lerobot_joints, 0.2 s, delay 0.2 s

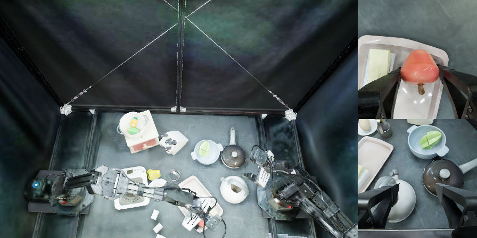R joints -57 -64 72 35 47 -46, 99 -297 137, 26 66 -70, 91 -42 -6, 59. L joints -6 41 -20 -15 49 38, -107 -113 32, -24 -32 -92, -80 60 0, 49. Camera -222 1 1247, 44 0 -90, 2 -100 2
{"right_j1.pos": -57.4, "right_j2.pos": -64.0, "right_j3.pos": 72.4, "right_j4.pos": 34.9, "right_j5.pos": 46.8, "right_j6.pos": -46.5, "right_grip.pos": 100, "left_j1.pos": -6.2, "left_j2.pos": 40.8, "left_j3.pos": -20.0, "left_j4.pos": -15.3, "left_j5.pos": 49.0, "left_j6.pos": 37.7, "left_grip.pos": 83}

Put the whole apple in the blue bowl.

{"right_j1.pos": -57.4, "right_j2.pos": -64.0, "right_j3.pos": 72.4, "right_j4.pos": 34.9, "right_j5.pos": 46.8, "right_j6.pos": -46.5, "right_grip.pos": 100, "left_j1.pos": -6.2, "left_j2.pos": 40.5, "left_j3.pos": -19.7, "left_j4.pos": -15.3, "left_j5.pos": 48.9, "left_j6.pos": 37.7, "left_grip.pos": 10}
